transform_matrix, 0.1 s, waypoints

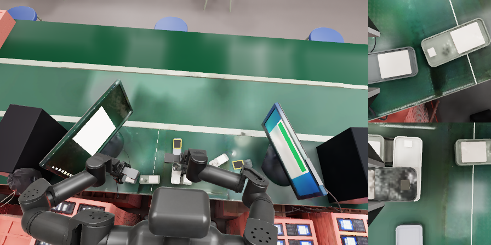R 363 0 72, 0 17 -98, 100 4 0, 47. L 296 319 49, -4 -14 -99, -96 29 0, 69. Camera 57 -6 1314, 42 2 -91, 8 -100 2
right matrix: -0.040 0.999 -0.002 0.363 0.984 0.039 0.174 0.000 0.174 0.005 -0.985 0.072; gripper: 0.047
left matrix: -0.288 -0.957 -0.042 0.296 -0.947 0.291 -0.137 0.319 0.144 0.000 -0.990 0.049; gripper: 0.069

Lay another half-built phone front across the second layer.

right matrix: -0.034 0.999 -0.002 0.365 0.984 0.034 0.174 0.004 0.174 0.004 -0.985 0.070; gripper: 0.028
left matrix: -0.222 -0.975 -0.033 0.293 -0.963 0.224 -0.149 0.326 0.152 -0.002 -0.988 0.047; gripper: 0.070
